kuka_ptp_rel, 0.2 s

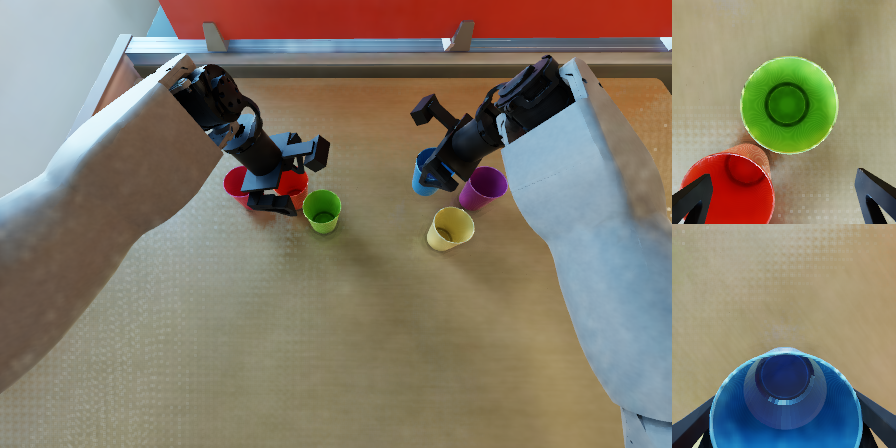R joints -28 -7 16 71 56 -46 78, 697 -107 116, 20 27 -94, 82 -57 2, 75. L joints 37 33 -44 -75 -20 17 80, 633 156 124, -4 -37 -93, -100 10 0, 88. Torso joints -220. Base. Camera 386 68 549, 39 2 -92, 3 -100 -1

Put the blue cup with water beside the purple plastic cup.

R: PTP_REL {A1 0.76, A2 0.00, A3 0.12, A4 0.35, A5 -0.36, A6 0.56, A7 0.11}
R: GRIP(63.9)
L: PTP_REL {A1 0.33, A2 -0.44, A3 -0.72, A4 -0.24, A5 -0.69, A6 -0.05, A7 0.13}
L: GRIP(89.6)
SET_base({forward 0.0, left 0.0, turn_left -0.09})
